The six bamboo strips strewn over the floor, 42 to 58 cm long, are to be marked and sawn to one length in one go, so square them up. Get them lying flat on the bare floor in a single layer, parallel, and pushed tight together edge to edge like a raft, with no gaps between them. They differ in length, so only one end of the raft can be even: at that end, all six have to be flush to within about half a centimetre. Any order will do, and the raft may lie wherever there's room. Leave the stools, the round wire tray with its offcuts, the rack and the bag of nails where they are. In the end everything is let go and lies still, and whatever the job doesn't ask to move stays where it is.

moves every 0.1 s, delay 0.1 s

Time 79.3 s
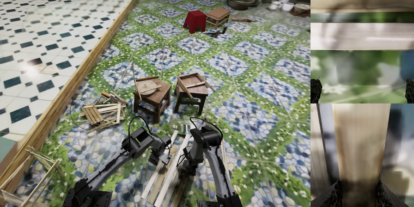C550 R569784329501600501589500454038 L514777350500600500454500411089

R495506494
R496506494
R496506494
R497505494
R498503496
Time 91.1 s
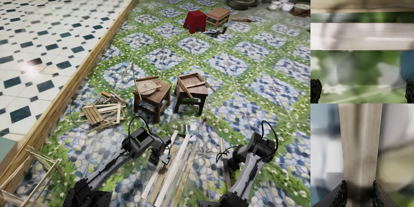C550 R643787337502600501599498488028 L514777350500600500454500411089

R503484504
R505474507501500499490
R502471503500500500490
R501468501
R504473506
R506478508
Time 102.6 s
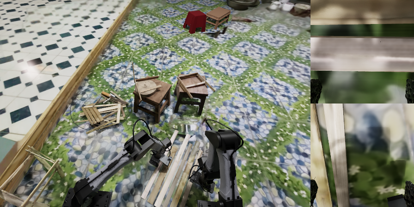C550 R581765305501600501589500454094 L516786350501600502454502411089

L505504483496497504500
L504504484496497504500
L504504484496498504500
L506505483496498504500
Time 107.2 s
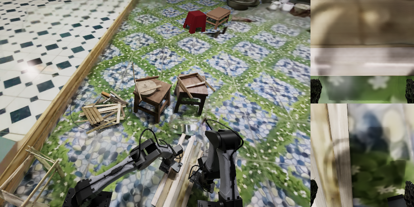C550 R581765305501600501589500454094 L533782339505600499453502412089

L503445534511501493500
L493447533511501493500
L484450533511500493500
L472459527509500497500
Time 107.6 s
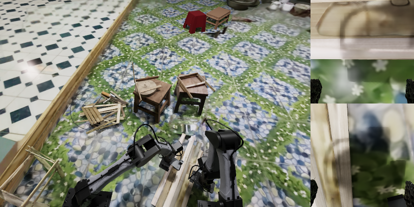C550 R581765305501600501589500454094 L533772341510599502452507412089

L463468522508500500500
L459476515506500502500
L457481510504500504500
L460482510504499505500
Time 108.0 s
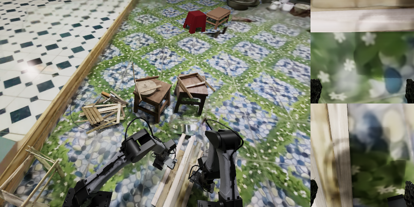C550 R581765305501600501589500454094 L522768340511599503452508412089

L463482511504499505500
L468482512504499504500
L469482512504499504500
L472482513504499504500
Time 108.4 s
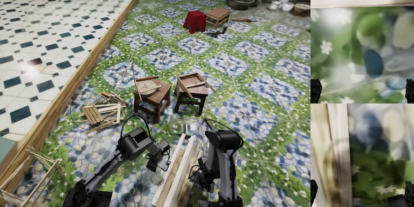C550 R581765305501600501589500454094 L510767336507600500453503412089

L474482513504499504500
L477482514504500504505
L478483514504500504505
L479483514504499504500
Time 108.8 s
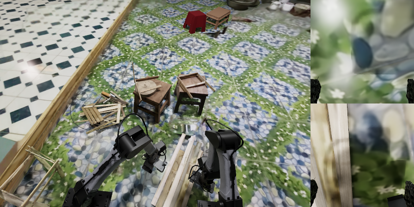C550 R581765305501600501589500454094 L505767334505600499453501412093

L480483514504499504500
L481483515504499504500
L482482516504500503500
L482482516505500503500
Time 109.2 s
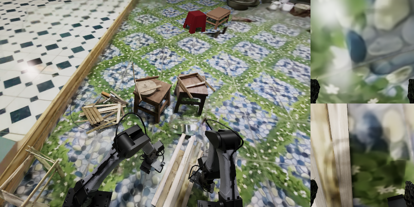C550 R581765305501600501589500454094 L502766334504600498453500412093

L482482515505500503500
L482484514504499504500
L483486514504499504500
L482487513503499504500
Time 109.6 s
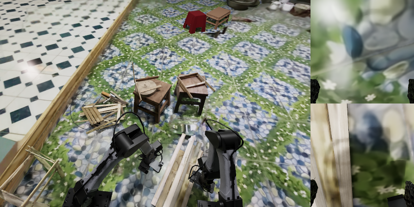C550 R581765305501600501589500454094 L499765333504600498453500412093

L481487512503499505500
L484486513503499504500
L487486515504499504500
L489485515504499504500
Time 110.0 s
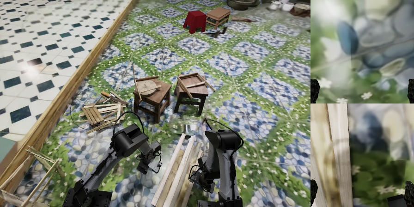C550 R581765305501600501589500454094 L497766332503600497454499411093

L489486515504500504500
L489486515504500504500
L489486515504499504500
L489487513504499504500
L488493507502500505500
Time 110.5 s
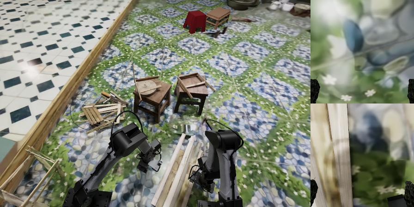C550 R581765305501600501589500454094 L498762336505600500454502411093

L489499500500500505500
L491502496499501504500
L495502497
L497502498
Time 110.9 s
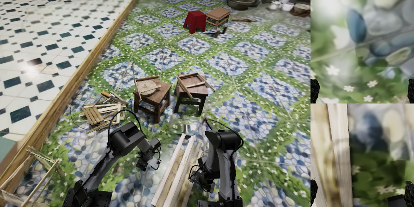C550 R581765305501600501589500454094 L495762336501600501454501411093

hold
hold
hold
hold
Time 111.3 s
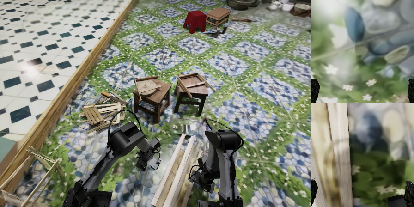C550 R581765305501600501589500454094 L495762336500600501453501412093

hold
hold
hold
hold
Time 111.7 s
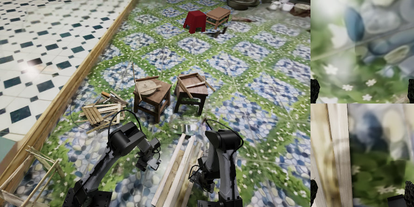C550 R581765305501600501589500454094 L495762336500600501453501411093

hold
hold
hold
hold
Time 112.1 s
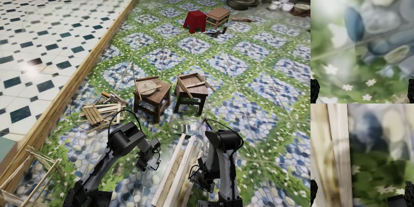C550 R581765305501600501589500454094 L495762336500600501454501411093

done
